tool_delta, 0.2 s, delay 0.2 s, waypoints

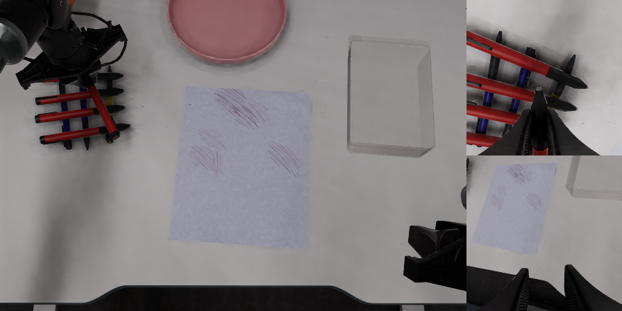R 223 629 160, -35 77 53, 94 30 18, 29. L -227 791 452, 3 99 10, 88 -8 46, 12. Camera 864, 0 93 37, 100 0 0

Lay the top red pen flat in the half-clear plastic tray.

R562430606535469516499 L404599498454491530488
